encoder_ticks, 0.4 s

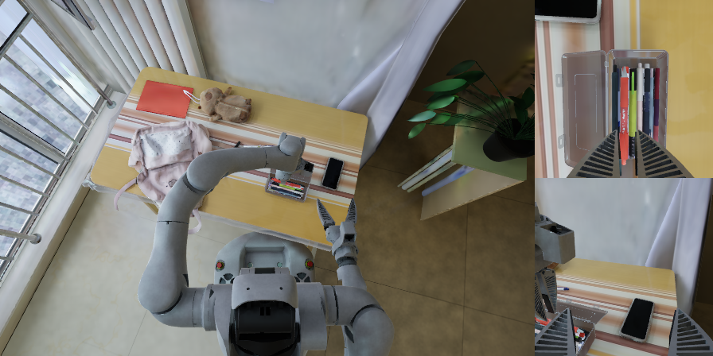R joints -128 3 9 -162 5 -16 6, 335 -265 198, 93 -1 -38, 0 -100 1, 119. L joints -43 -2 110 -76 -37 57 -56, 463 -84 79, 0 2 -100, -96 26 1, 19. Camera 52 2 1277, 33 -1 -94, -1 -100 1
589,2087,2149,200,2109,1863,2113,119,1563,2024,3304,1178,1627,2692,1414,19

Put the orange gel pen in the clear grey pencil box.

589,2087,2149,200,2109,1863,2113,119,1582,2127,3257,1106,1572,2810,1499,19
